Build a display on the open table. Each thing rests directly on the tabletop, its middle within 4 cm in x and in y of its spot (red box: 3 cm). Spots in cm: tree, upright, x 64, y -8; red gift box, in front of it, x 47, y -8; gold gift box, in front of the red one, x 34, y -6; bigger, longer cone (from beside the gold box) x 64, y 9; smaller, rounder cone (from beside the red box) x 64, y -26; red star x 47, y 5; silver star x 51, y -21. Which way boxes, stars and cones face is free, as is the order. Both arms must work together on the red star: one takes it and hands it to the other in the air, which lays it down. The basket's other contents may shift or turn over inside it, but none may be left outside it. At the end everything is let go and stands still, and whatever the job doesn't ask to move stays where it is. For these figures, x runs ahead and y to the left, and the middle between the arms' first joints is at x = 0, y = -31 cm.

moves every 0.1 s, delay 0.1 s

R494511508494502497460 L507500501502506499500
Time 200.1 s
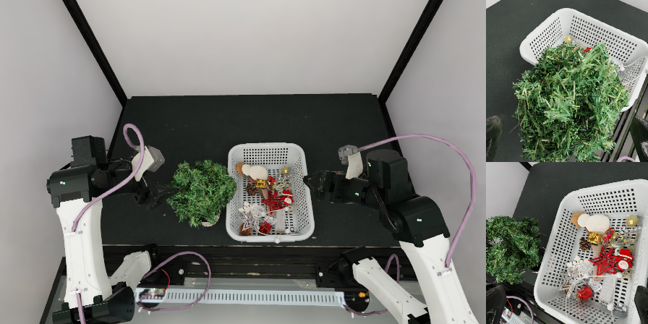C557 R546660341442556559579555526093 L452659343571558540553493416093

R488523516488503493460 L514499502505512498500
R484533524483505490460 L520499503507518497500
R483537530481508489467 L523498505510520496500
R491525525487509491473 L518496505510516496500
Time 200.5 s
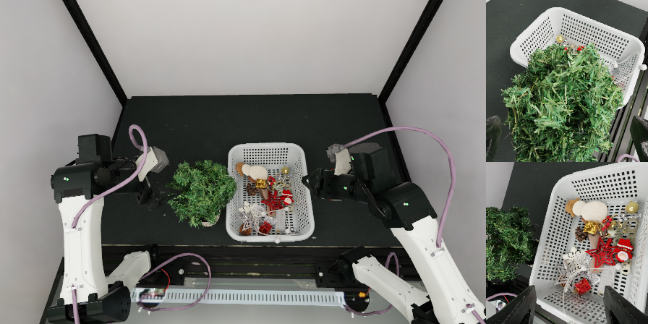C557 R542668345446567550583553519041 L455660343574558533545493411093

R491519524490509492488 L519493505511517495500
R489516524491508493500 L521492505512518494500
R489509520493506495500 L519491503511516494500
R488518521490507493500 L521491503511518493500
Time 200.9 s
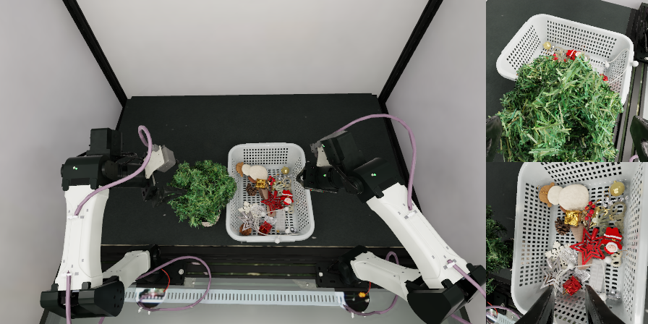C557 R538678352456580540589546505022 L460661344579556524531497405093

R487522522488507492500 L521492503511519493500
R489514517492506494500 L519492502510517493500
R489521517489506492500 L521491502511518493500
R491526515487506491500 L522489503512518493500
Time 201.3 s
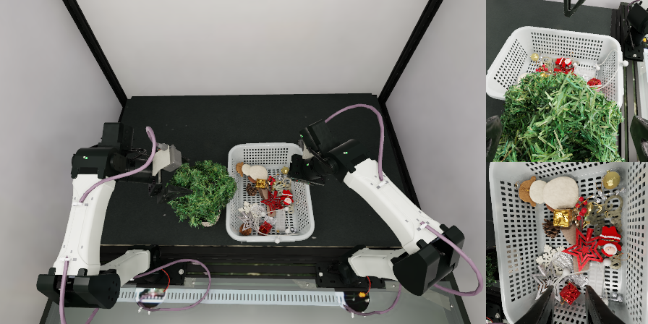C557 R534686359465588531592539495022 L464662345584553515517500401093

R492518512490505493500 L519488500511516493500
R493526511489505492500 L513488501510511493500
R494529508489505492500 L507486501509506494500
R493528509490505492500 L506485500508504494500
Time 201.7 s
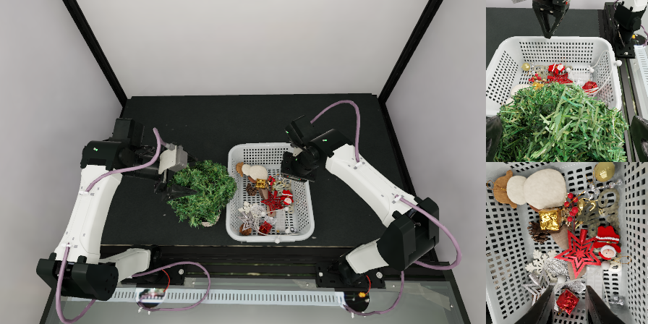C557 R531694364472594521594531486022 L468663346586551507505504400093

R492535509489505492500 L505486500507504494500
R493536507490504492500 L505486499506503494500
R493533507492504494500 L505486499506503495500
R493525508495503495500 L505487499505503495500
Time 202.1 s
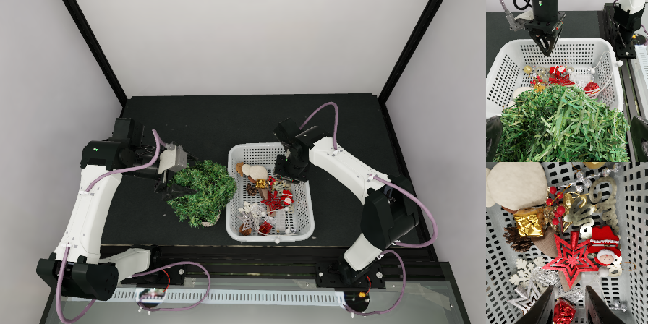C557 R529706366481598508596521479022 L468662346586550507504506400093

R494519507497503496500 L505487499505503495500
R494515506498502497500 L505487499505503495500
R495514505498502497500 L505487499505503495500
R496513505498502497500 L505487499505503495500
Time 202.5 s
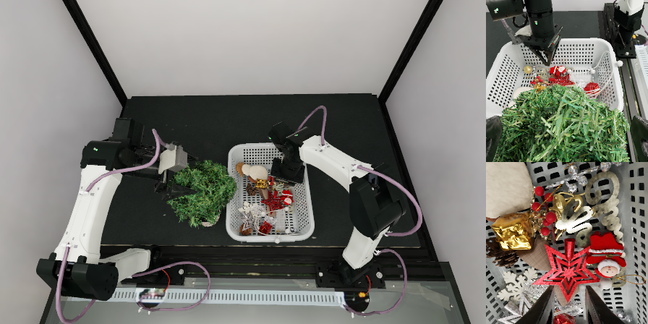C557 R528714367485599502596516476022 L468662346586550507504506400093

R496510504499502498500 L504488499505502496500
R496508504499501498500 L503490500504502497500
R496507504 L502494500503501498500
R496508503499501498500 L501496499
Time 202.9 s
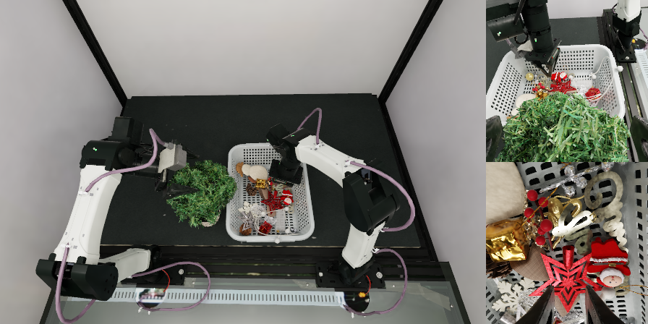C557 R528718368486599500596513474022 L469660346588547507503509400093

R497508503499501497500 L500497499
R497506502 L500498499
R497503502 L500498499
R497500501 L500498499
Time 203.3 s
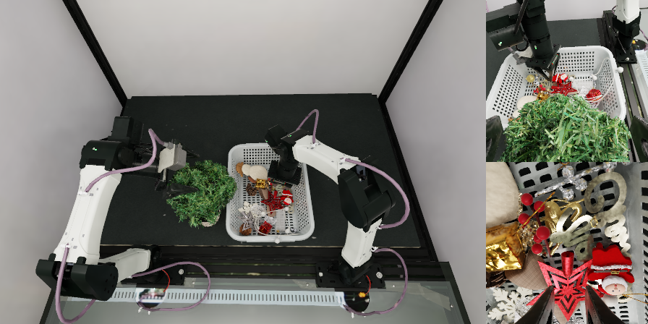C557 R527720368487599498596512473022 L469660346588547507502510400093

R498499501 L500498499
R498499501 L500498499
R499499501 L500498499
R499499501 L500498499
R499499501
R499499501
R499499501
R499499501
hold
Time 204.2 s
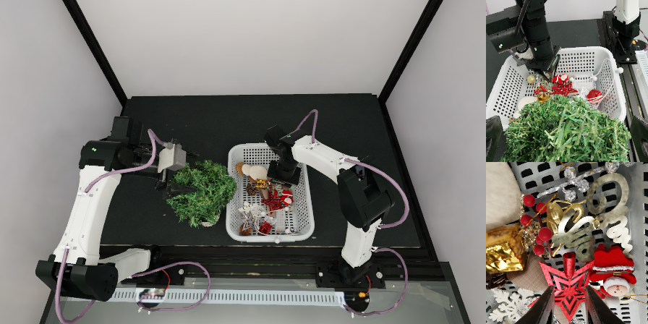C557 R527720368488599499596511473022 L470659346588546507502510401093

hold
hold
hold
hold
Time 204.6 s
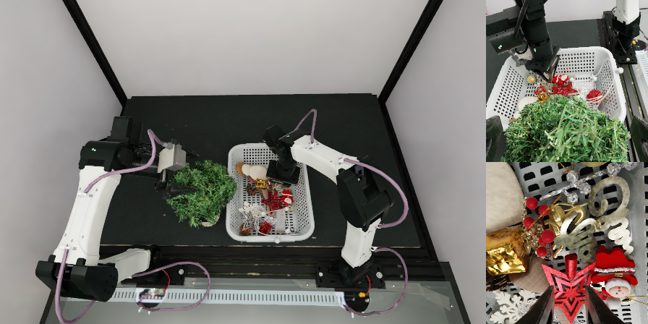C557 R527720369488599499596511473022 L470659346588546507502511401093

hold
R501510495498500500500 L498515498498499500500
R502519492497500501500 L497529496
R503526489496500501500 L496540494496499501500
R502523490496500501500 L496533497497499501500
R498524494497500502500 L502522502
R495523498499500503500 L506515505
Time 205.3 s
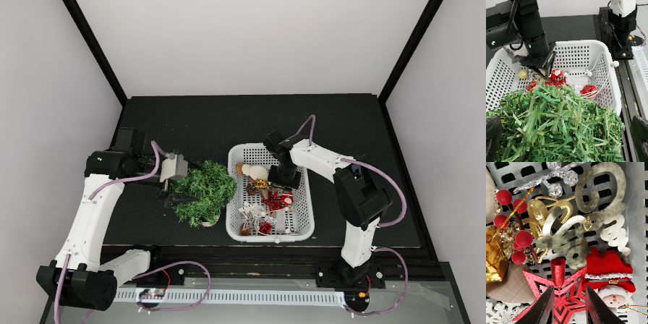C557 R528726367490599496596508473022 L469666343589546506502509400093

R495524498 L507516504498498501500
R495523496 L506512505496498502500
R495519497 L503509507497498502500
R497518496 L500508508497498502500
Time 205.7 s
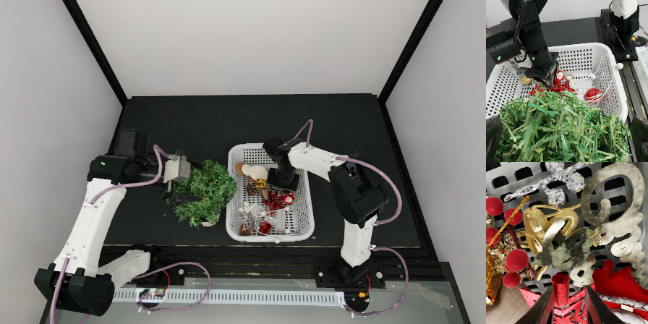C557 R527731367489599496596509473022 L472667343590544506501513401093

R497512499500501502500 L499509508497498503500
R496509501501501502500 L499509507497498503500
R495507503502500502500 L499509506497498503500
R495506505503500502500 L498508505498498503500
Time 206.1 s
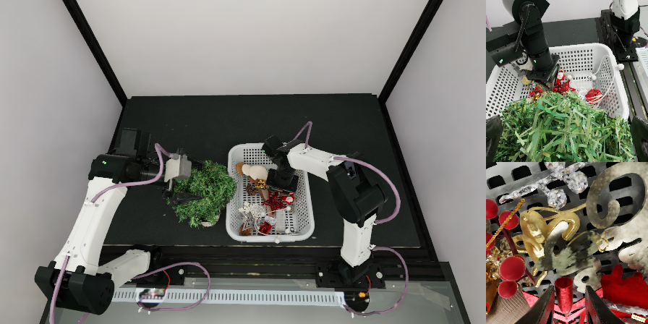C557 R527732367489599497596510472022 L472667344590544506501512401093

R495505505503500502500 L498508505498498503500
R495505505503500502500 L498508505498498503500
R496505504502500502500 L498508505498498503500
R497505503 L498508505498498503500
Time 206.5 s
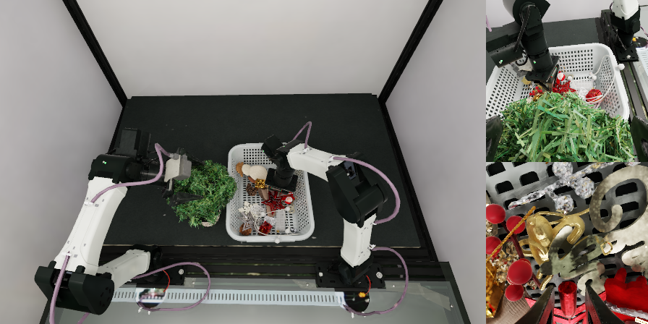C557 R526732368488599498596511473022 L472667344590544506501512401093

R498504502 L498508505498498503500
R498504502 L498507504498498502500
R498504501 L499505503
R498504501 L499504501
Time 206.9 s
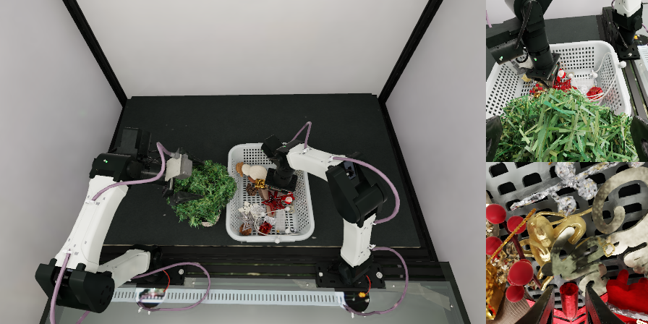C557 R526732368488599499596511473022 L472668345589545506501512401093

R498504501 L499504501
R498504501 L499504500
R498504502 L499504500
R498504501 L499504500
R499504501 L499504500
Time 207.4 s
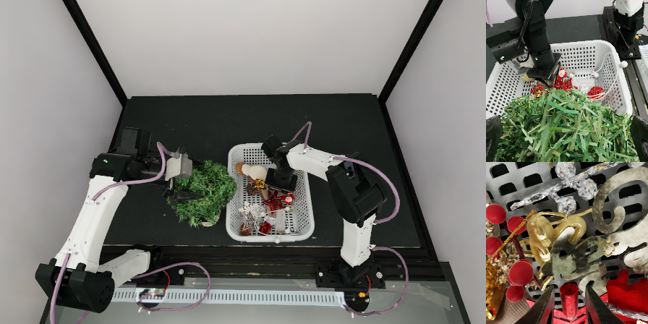C557 R526732368488599499596511473022 L472668346589545507502512401093

R499504501 L499504500
R499504500 L499504499
R499504500 L500503499
R499504500 L500503499
R499504500 L500502499
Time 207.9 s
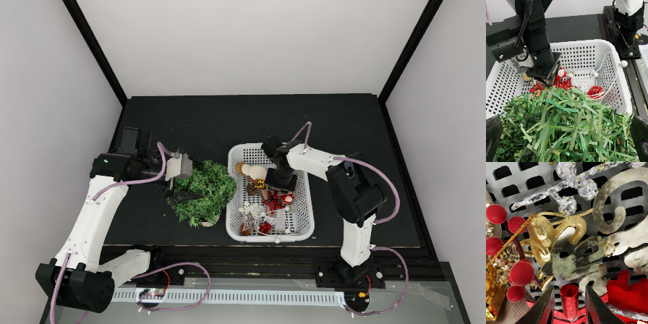C557 R525732369488599499595511473022 L472668346589546507502511401093

R499504500 L500502500
R500504500 L500502499
R500504500 L500502499
R499504500 L500502499
R500504500 L500502499
R500504500 L500502499
R499504500 L500502499
R499504500 L500502499
R500504500
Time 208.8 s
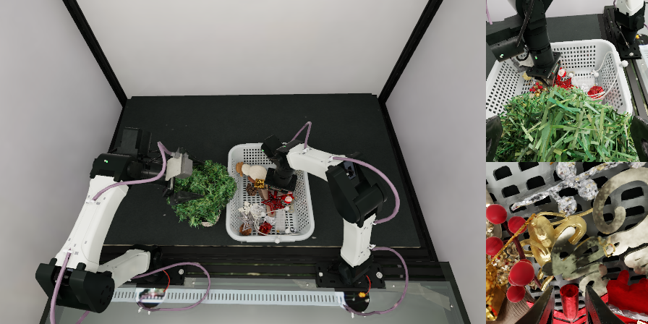C557 R525732369488599499595511473022 L472668346589546507502511401093

R500504500500500501493 L499501499499500500493
R499504500500500501493 L499501499499500500493
R499504500500500501488 L499501498499500501486
R499504499500500501490 L500501497498500501486
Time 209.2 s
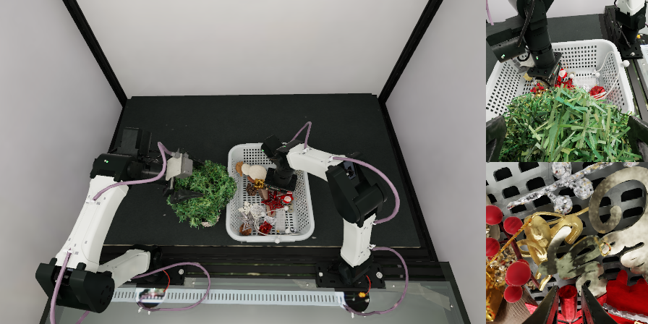C557 R525732369488599499595511473015 L472668346589546507502512401085

R500504499500500501492 L500501497498500501486
R500504499500500501495 L499502497498500501486
R500504499500500501495 L499503497497500501486
R500504499 L498504497497500502486
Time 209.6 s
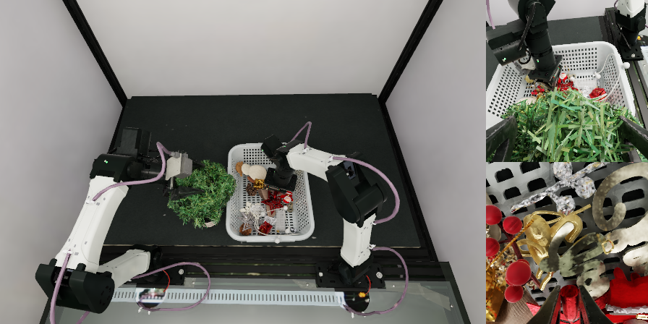C557 R525732369488599500595512473013 L472668346589544508502513401069

R500504499 L498505497497500502486
R500504499 L498506497496499503486
R500504499 L498506497496499503486
R500504498 L498506497496499503493
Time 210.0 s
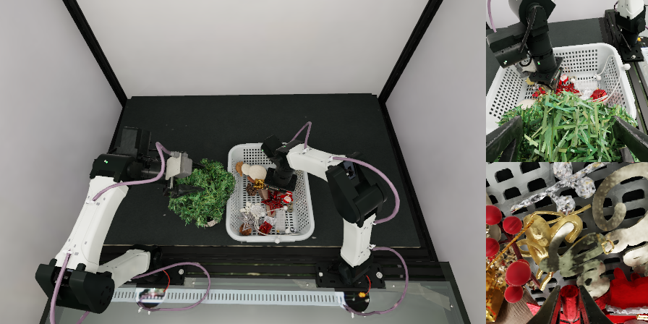C557 R525732369488599500595512473013 L472667346590543508502514401063

R500504499 L497506497496499503493
R499499502504499503490 L497506497496499503493
R499495506509499505490 L498506497496499503490
R498490509513498508490 L498499497496499503490
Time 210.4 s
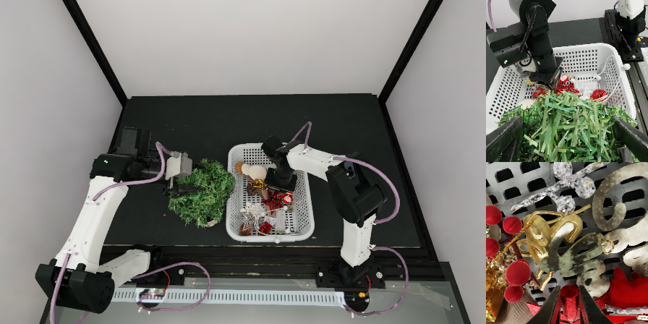C557 R525732369487599501595513473013 L472667346590543508502514401062

R497486513516498509490 L498493497496499503490
R496482516518498510490 L497486497496499503490
R496480519520497510490 L498479497497499503490
R494473523522497509490 L499473496
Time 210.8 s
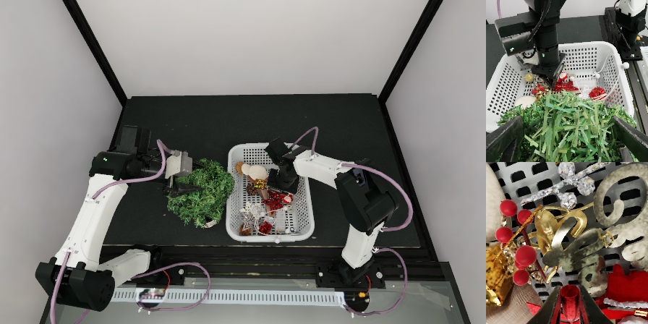C557 R526730368481598510594521474013 L472667346588546507503511401062

R493466527524496508490 L500467496
R492461528524496507490 L501473496
R495460524522496505490 L501481496
R496463519519496504490 L501488496
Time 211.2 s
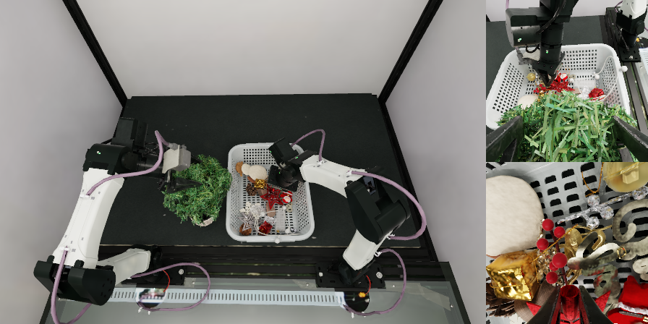C557 R524725373474593526593532480013 L471661347587548508503510401062

R498473513514497502490 L502489496501502498490
R499477510512497501490 L502488497502502497490
R499479508511497501490 L502487498503502497490
R499477508511497501490 L502487498503502497490
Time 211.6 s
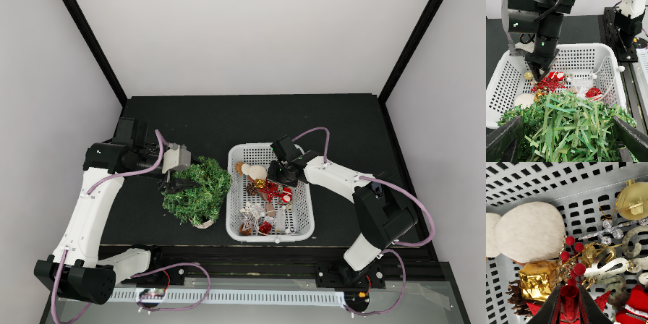C557 R523720376471589535592536485013 L471662346587549507503508400062

R498475509511497501490 L502487498503502497490
R498475509511497502490 L502487498503502497490
R498475508511497502490 L502487498503502497490
R498476508511497502490 L502487498503502497490
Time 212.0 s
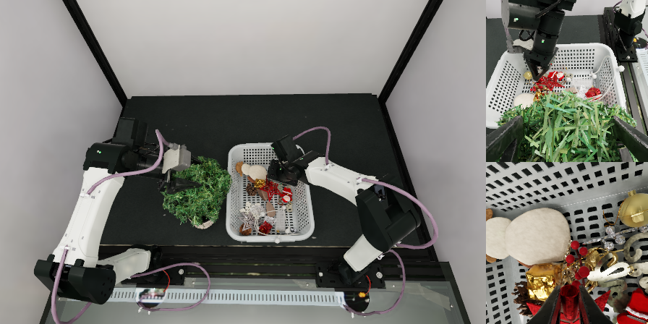C557 R523718377470587539592537487013 L471662346587549507503507400062

R498479507510497501490 L502487498503502497490
R499482505508497500490 L502490498503502497490
R499485504507497500490 L502493498502502498490
R500485504506498500490 L502495497
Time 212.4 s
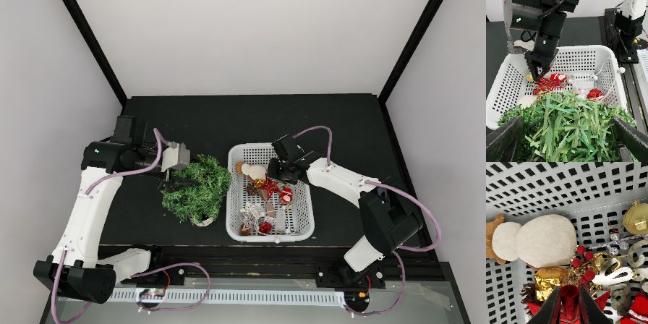C557 R523716378469586542592538489013 L471660346587548507503509400062

R500485504506498501490 L502495497
R500486504506498501490 L502495498
R500486504506498501490 L502495498501501498490
R500485504506498501490 L502495498501501497490
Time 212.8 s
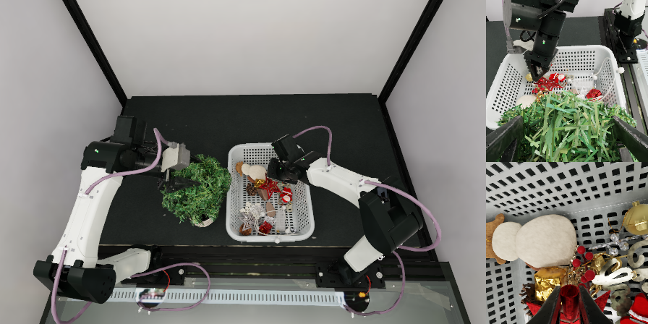C557 R523716378469586542592538489013 L471660346587548507503509400062

R500485504506498501490 L502495498501501497490
R500485504506498501490 L502495498501501498490
R500485504506498501490 L502495498502501498490
R500485504506498501490 L502495498502501498490
R500485504506498500490 L502495498502501498490
R500486503505498500490 L502495498502501498490
R500491503504499500490 L502495498502501498490
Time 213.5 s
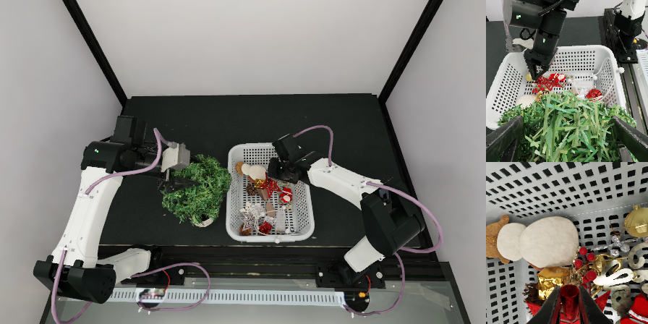C557 R523714378469584544592539491013 L471660346587548507503509400062

R499495502 L502495499502501498490
R499496502 L502496499501501498490
R500496502 L502496499501501498490
R499496502 L501496499
R499496501 L502496499501501498490
R499496501 L502496499501501498490
R499496501 L501496499
R499496501 L501496499
R499496502 L501496499
R500496501 L501496499
R500496501 L501496499
R500497501 L501496499
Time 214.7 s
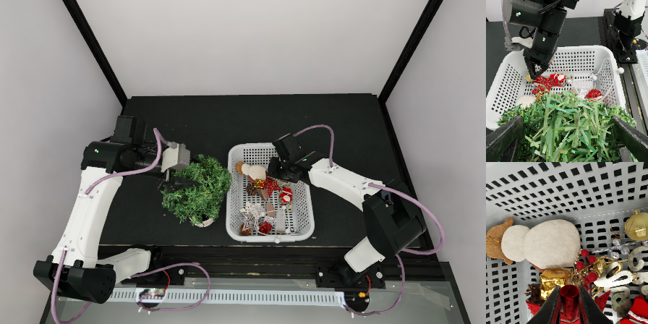C557 R523713378469584545592539492013 L471659346587548507503509400061

R500497501 L501496499
R500498501 L501496499
R500498501 L501496499
L501496499
R500498501 L501497499
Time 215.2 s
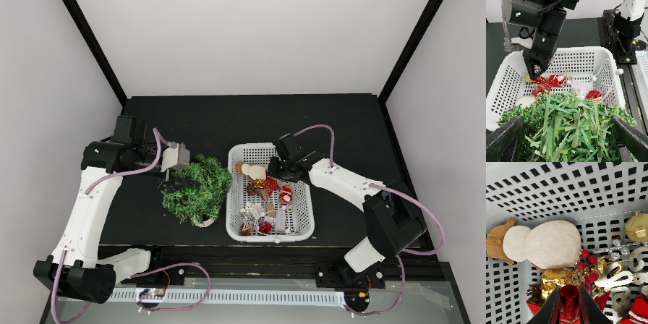C557 R523712379468583545592539493013 L471659346588548507503509400061

R500498501 L501498500
R500498501
R500498501
R500498501
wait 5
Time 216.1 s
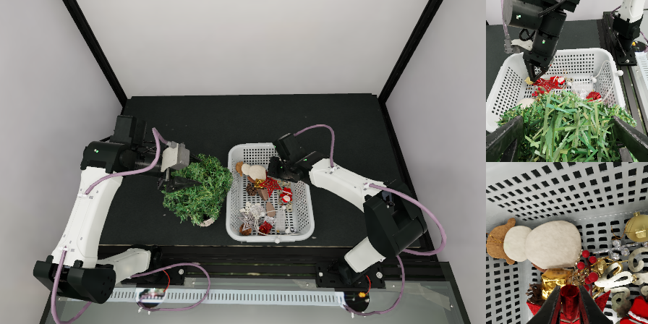C557 R523712379468583545592539493013 L472659346588547507503509400061

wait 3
R500491501499499506490 L496500508500498500490
R501482501498497511490 L493500517501495500490
R501475501498495516490 L487500530501491499490
R500471501497494519490 L483502542500487499490
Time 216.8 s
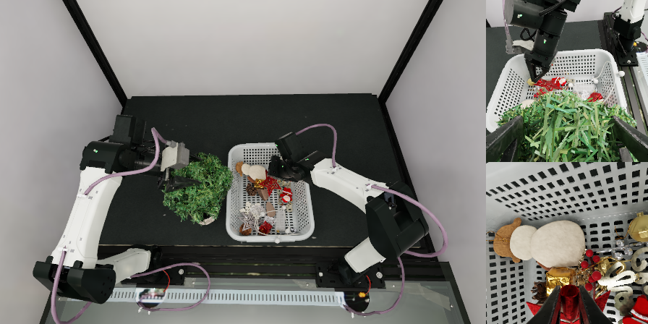C557 R523710379464582545590543494013 L471658347588546508503511401061

R497480498497494515490 L485503538499489500490
R493483496496493515490 L486503540500489500490
R492483496496492515490 L486502542500488500490
R493481497496493515490 L484503545500486500490
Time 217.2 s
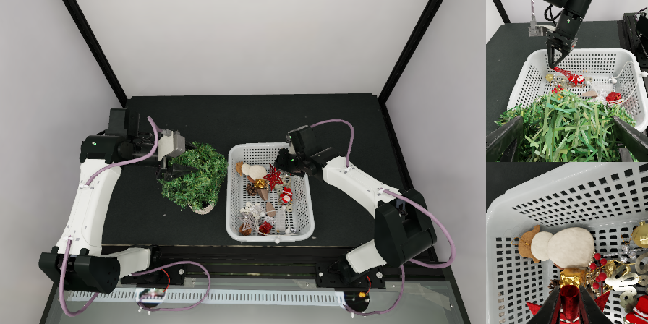C557 R525704380453577544584554495013 L468658356588545517513512402061

R494478498497493516490 L482504551500484501490
R493476498497493516490 L482504554500483501490
R491476497497493516490 L482504553501483502490
R490476498498492516490 L481505557501482503490
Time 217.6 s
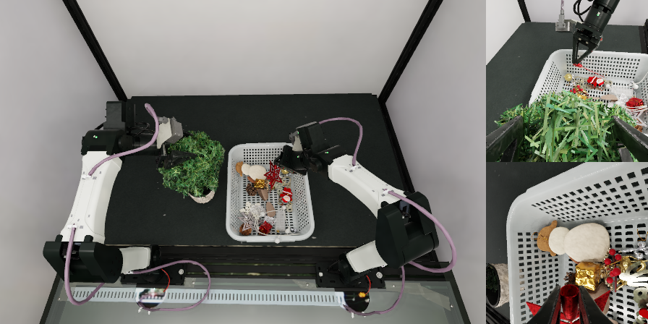C557 R525700380443571540577564497013 L465657368587543526524511403061

R489477498497492517490 L481505559501481504490
R489478498498493517490 L481505558501481504490
R488477499498493518490 L480506560502480504490
R486477499498493518490 L480505561502479504490
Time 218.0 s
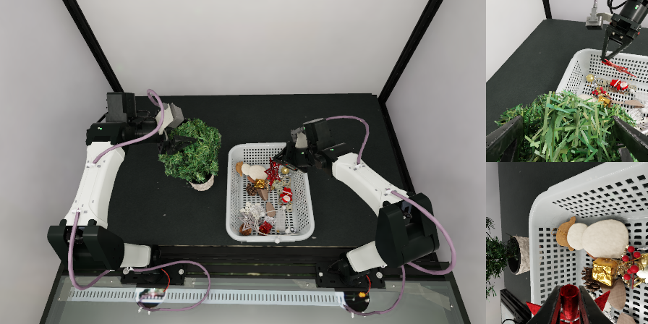C557 R524696380433565536569572499013 L463658380583542535534510407061

R487478499497494518490 L481504559502479504490
R485479500496494518490 L482503562503478503490
R483479500496494518490 L483503563503478503490
R483481500496494518490 L484502560503479503490
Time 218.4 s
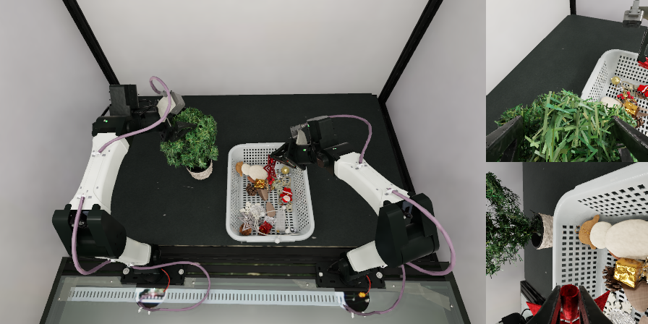C557 R522691380424555533559581502013 L461659394578543546547509412061

R480484500495494518490 L484501562504479504490
R479487501494494518490 L486500562504479504490
R479492500493494517490 L487499559505479503490
R478497500492494517490 L486499560505479503490
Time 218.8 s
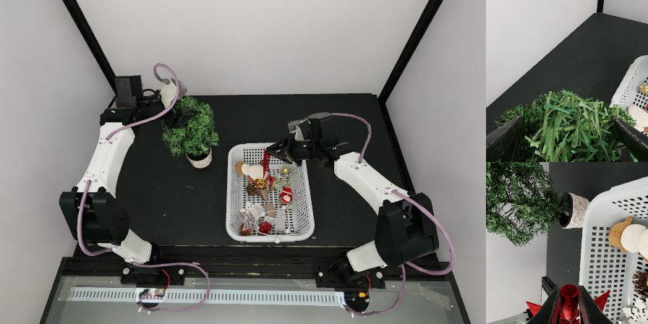C557 R517684381416543531547588505013 L459660408571544556558509419061

R474500498491493517490 L484499561505478503490
R473501497491492516490 L484497559505478503490
R471501497491492516490 L483496561506478503490
R471500497492492516490 L483497560506477503490
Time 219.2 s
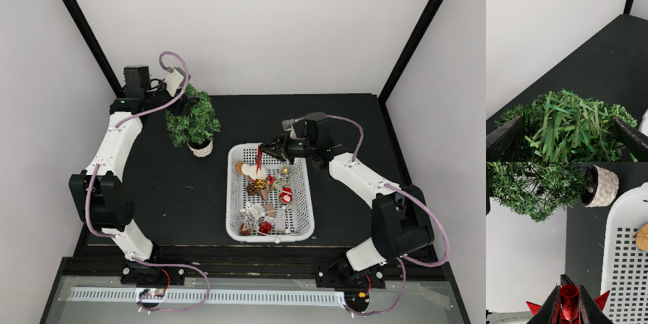C557 R512683383410533528535594503013 L459661422563544564568509427061

R473501497492492516490 L483496558506478503490
R472501497493492516490 L482496559506477503490
R472500497493492516490 L482495560506477503490
R474500497493492515490 L481494557506477503490
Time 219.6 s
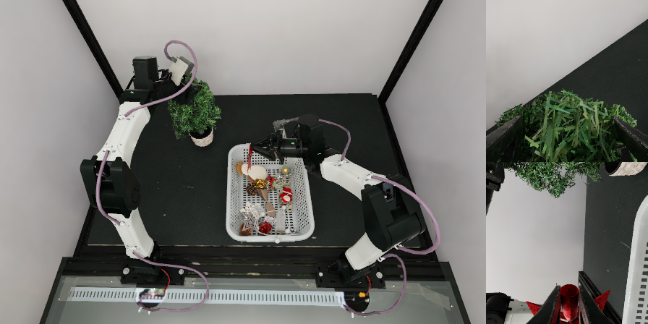C557 R504682383405521523522598501013 L458662435554544572577510436061

R472499496493492516490 L481495558506477503490
R473499496493492515490 L480496554505477503490
R476500496494493514490 L480496548505479503490
R484502495495494510490 L480502540503480503490
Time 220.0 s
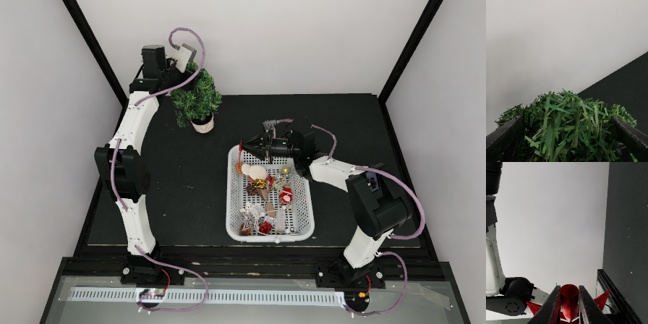C557 R497681384402508518508600499013 L457661450544542580584512447061

R492502496496495506490 L481506533502481503490
R496503496496496503490 L481506529501482503490
R497507495496496501490 L483505523502484503490
R498508496497497500490 L483506518502486503490
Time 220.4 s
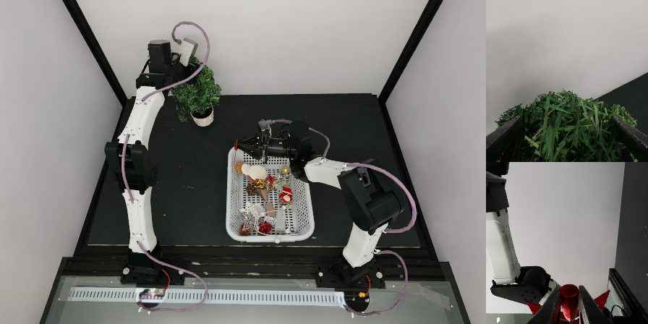C557 R494679384401501516501600499013 L456662459536542583589512455061

R498507496497497500490 L483506514502488503490
R498506496498498500490 L483506514503489503490
R498506496498498500490 L485506514503490503490
R498507496497497500490 L485507514503491503490
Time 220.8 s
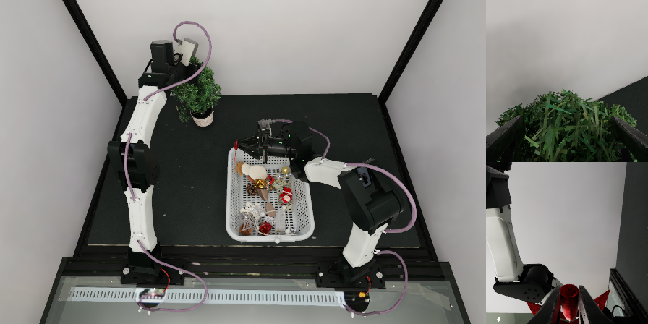C557 R494679384401501516501600500013 L456664460534543584590512458061

R498507495497497500490 L485509514504491503490
R498507495497497500490 L485509513504491503490
R498508495497497499490 L485509513504491503490
R498508495497497499490 L485507512504491503490
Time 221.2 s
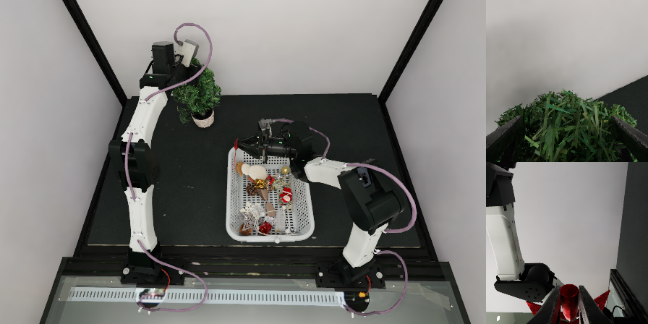C557 R494679384401500516500600501013 L456666460534543584590512457061

R498508495496497499490 L485503512504491503490
R498508495496497499490 L485503511504491503490
R498508495496497499490 L484503511504491503490
R498508495496497499490 L484503511504491503490
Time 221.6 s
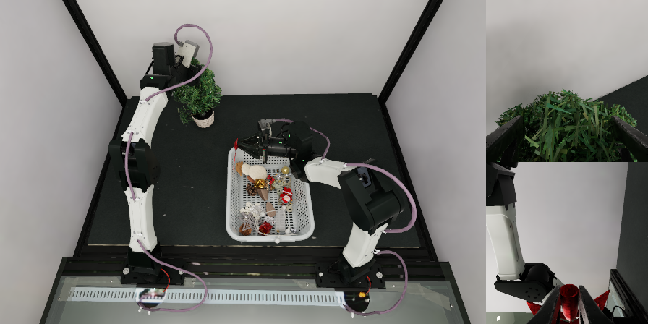C557 R494679384401500516500600501013 L456666461534543584590512458061

R498508495496497499490 L484503511504491503490
R498508495496497499490 L484503511504491503490
R498508496497498499490 L484504511503491503490
R499508497497498499490 L485503509503491503490
R499508499497499499490 L486504508502492503490
R499507499 L486504508502492503490
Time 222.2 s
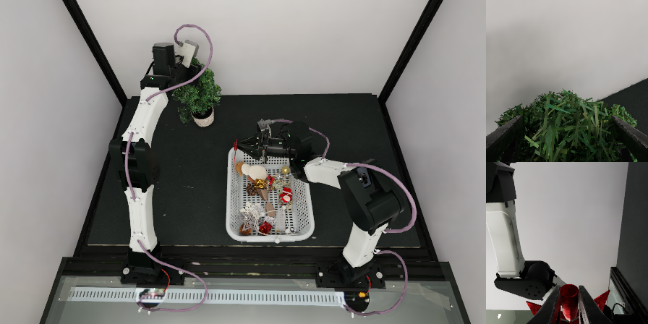C557 R494679383401500515500600500013 L456666461533542585590512459061

R500507500 L487504508502492503490
R500507500 L487504508502492503490
R500507500 L487504508502492503490
R499508500 L487504508502493503490
R500508500 L488504508502493502490
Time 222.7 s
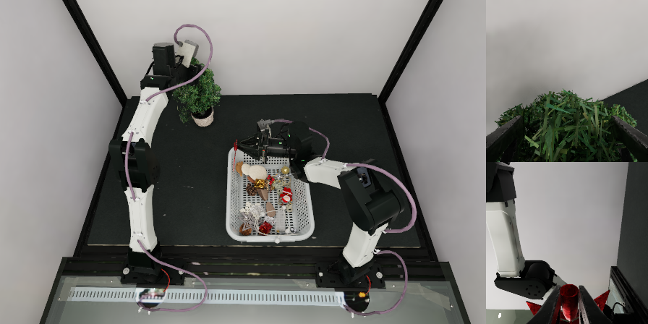C557 R494679383401500514500600500013 L455666462532542585591512459061

R500507500 L489504507502494502490
R499507500 L490504506502494502490
R500507500 L490504506501495502490
R500507500 L490504505501495502490
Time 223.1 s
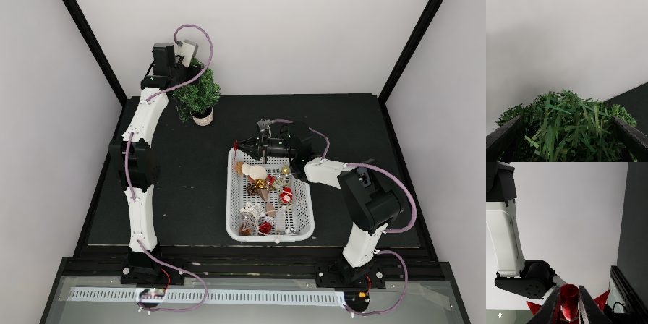C557 R494679383401500514500600500013 L455666462531541586591513461061

R499507500 L490504505501495502490
R499507500 L490504505501495502490
R499507500 L490504505501495502490
R499507500 L490504505501495502490
R500507500 L490504505501495502490
R500506500 L491505504500495502490
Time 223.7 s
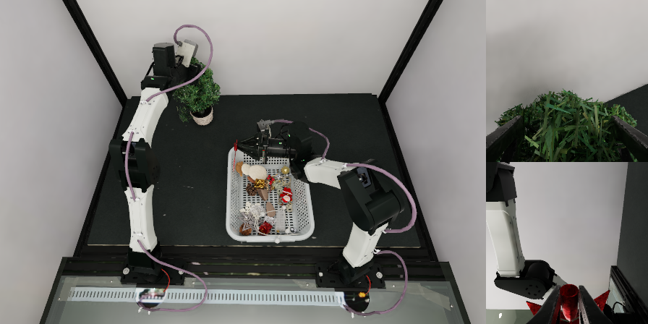C557 R494679383401500514500600499013 L455666463531540586591513461061

R500506501 L492505503500496502490
R500505501 L495505501499497502490
R499504501 L496505501
R499504501 L497505500
